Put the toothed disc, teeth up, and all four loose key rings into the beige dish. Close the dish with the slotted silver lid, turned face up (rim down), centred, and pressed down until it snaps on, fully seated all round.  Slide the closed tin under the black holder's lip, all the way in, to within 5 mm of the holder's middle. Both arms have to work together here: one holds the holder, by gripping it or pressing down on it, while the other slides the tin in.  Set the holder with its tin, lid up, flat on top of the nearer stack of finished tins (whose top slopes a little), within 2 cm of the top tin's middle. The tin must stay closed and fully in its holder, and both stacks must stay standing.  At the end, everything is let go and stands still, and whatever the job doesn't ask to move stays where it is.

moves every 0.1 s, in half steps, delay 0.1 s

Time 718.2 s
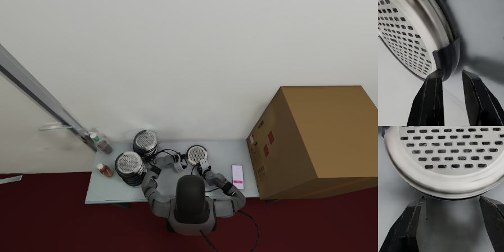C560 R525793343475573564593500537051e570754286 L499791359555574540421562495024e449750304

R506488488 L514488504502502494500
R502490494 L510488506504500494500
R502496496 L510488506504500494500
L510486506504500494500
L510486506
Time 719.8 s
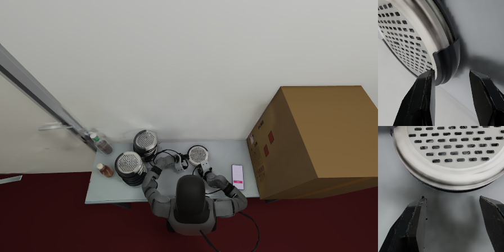C560 R526792341475572564593499537051e572753284 L501790358557572539423563496032e449750304

hold
hold
L506500502500496502500
L514500502500494502500
L518504502500492500500
L518512498498494498500
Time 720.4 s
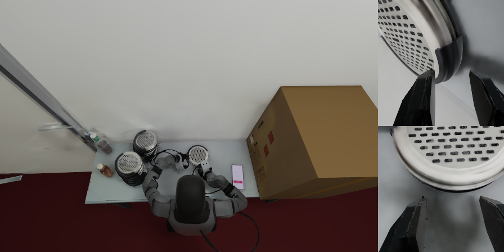C560 R526792341475572564593499537051e572753284 L502790360555572541422563494032e450750304

L510518496
L504520496
L502518494
L504514492
L504508492498500502468
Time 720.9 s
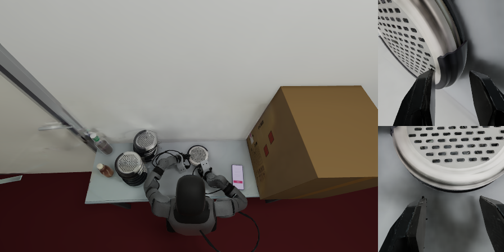C560 R526792341475572564593499537051e572753284 L503792360555572543423563492032e451752304

L504508492498500502468
L502510492498502502480
L500512490498502502482
L500512490498502502482
L500512492498502502482
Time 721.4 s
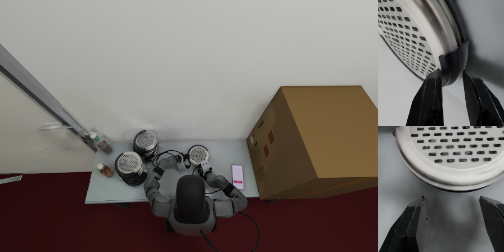C560 R526792341475572564593499537051e572753284 L503791360555571543424564492019e451752304

L500504492
L500498492
L500482494
L500466496
L500462498
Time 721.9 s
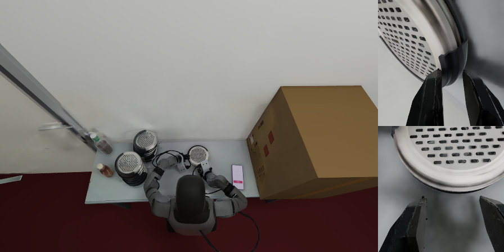C560 R526792341475572564593499537051e572753284 L503791359554573542422562492019e451752303

L504458504
L508464510504498492490
L510468512506498492490
L510472514506498492490
L510472514506500492490
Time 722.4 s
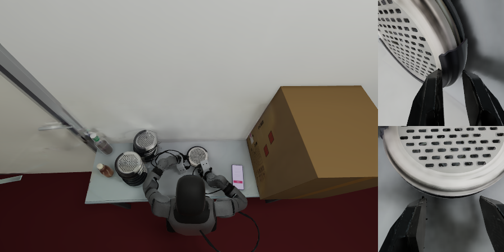C560 R526792341475572564593499537051e572753284 L502789357552576540420559490018e450751303

L510472514506500490490
L510474514506500492490
L508478512506500492490
L504484508
L504490504
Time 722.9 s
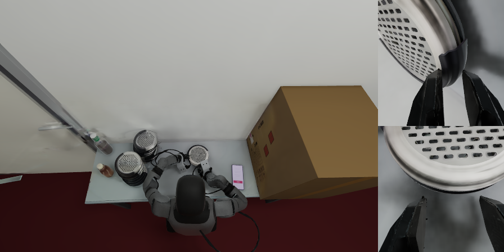C560 R526792341475572564593499537051e572753284 L503787359554574541422562491018e450751304

L502494504
L500496502
hold
hold
hold
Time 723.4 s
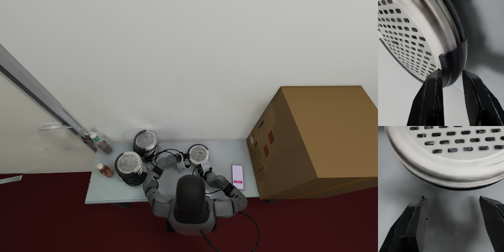C560 R526792341475572564593499537051e572753284 L503786359555572542423563492018e449751303

hold
R506494498 L490496492500498502490
R512488496 L482492484
R524472493 L461482469500494502490
R532460491 L449472457498492500490
R538452489 L430456444500490500490
R536450487 L424444436502488498490
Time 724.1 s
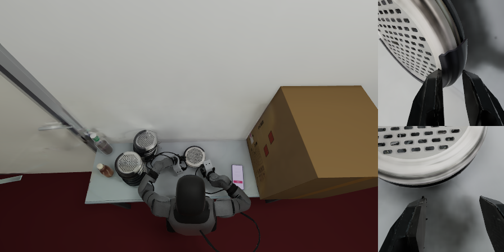C560 R531787340476573564593499537051e576750283 L495783353552574543422562488018e443749297

R528458491 L414436430502488500490
R520468493 L414430432504488498490
R510484498 L412422442504486498490
R506492500 L413418452506486498490
L411406470508486498490
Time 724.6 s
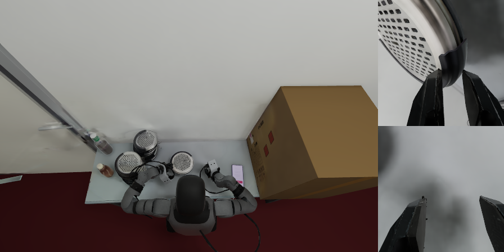C560 R536780338475572564593499537051e581745280 L474772338546575547423560479018e429738278

L408398482508486498490
L402390493508484498490
R502500502 L394394493506482502490
L392400487504480502490
L392406483502480502490
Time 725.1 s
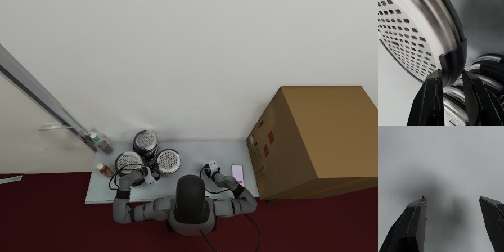C560 R536780338475572564593500537051e581745280 L455752333540574554425561473018e426727267

L389422481502472502490
L389434477502468502490
L385456473502458502490
L383472469500452502490
L381488467500444504490
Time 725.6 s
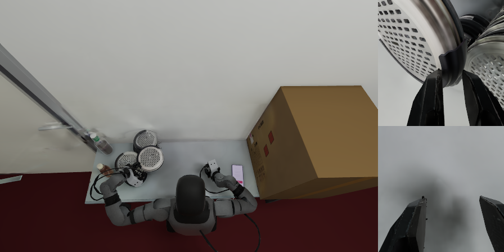C560 R536780338475572564593500537051e581745280 L432737328525573563431559459018e426723264

L381498463498442504490
L391504467496446506490
L403506469494452504490
L429508476494464504490e503488480
L445508479496472502490e504484482
